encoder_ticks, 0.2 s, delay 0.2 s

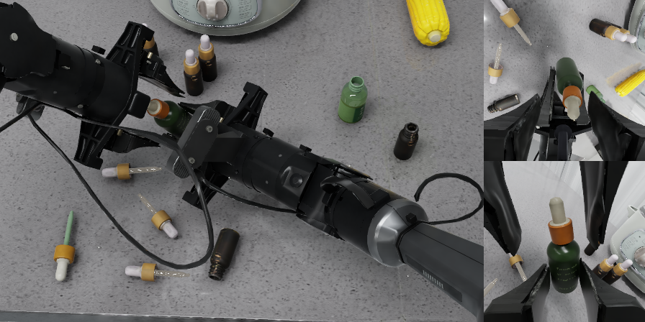R joints 33 112 -72 -39 -22 12, 421 80 83, 60 73 -33, 79 -47 39, 31. L joints -16 102 -95 -28 64 -72, 399 98 134, 26 -49 -83, 81 -36 46, 51. Camera 11 -15 690, 51 4 -86, 3 -100 -2
2428,3319,1231,1607,1801,2182,31,1870,3213,964,1728,2781,1233,51

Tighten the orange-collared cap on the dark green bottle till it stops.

2438,3322,1236,1624,1827,2130,21,1823,3209,965,1866,2754,1230,52
